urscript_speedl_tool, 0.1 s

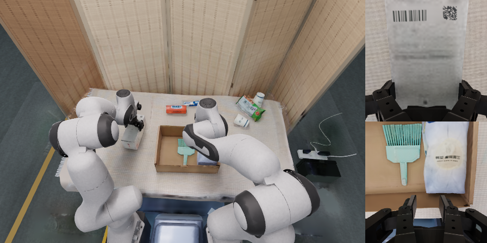R 111 1019 564, 0 100 -2, 100 0 -8, 33. L -289 1165 750, -1 100 0, 98 1 -21, 75. Camera 1255, 1 82 57, 100 -1 0

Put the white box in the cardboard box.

speedl(in_tool([-0.082, 0.262, -0.046, 0.01, 0.01, -0.03]), a=5) # right
rq_move(157) # right
speedl(in_tool([0.000, 0.000, -0.231, 0.00, 0.00, 0.00]), a=5) # left
rq_move(150) # left
